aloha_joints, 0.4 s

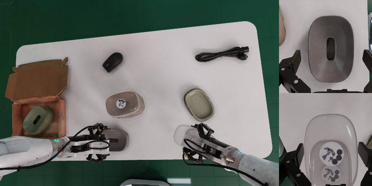R joints 79 -35 -67 60 -74 -60 11, 386 -271 62, 16 42 -89, 94 -35 0, 92. L joints -82 62 63 -78 107 75 -40, 359 60 59, 0 -37 -93, -100 0 0, 103. Camera 456 -200 894, 13 16 -98, 2 -99 -16
[-1.439, 1.076, 1.107, -1.358, 1.866, 1.307, -0.701, 0.99, 1.383, -0.612, -1.174, 1.053, -1.299, -1.053, 0.187, 0.89]

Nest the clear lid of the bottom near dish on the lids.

[-1.408, 1.102, 1.120, -1.330, 1.894, 1.269, -0.694, 1.00, 1.362, -0.593, -1.158, 1.007, -1.263, -1.071, 0.111, 0.77]
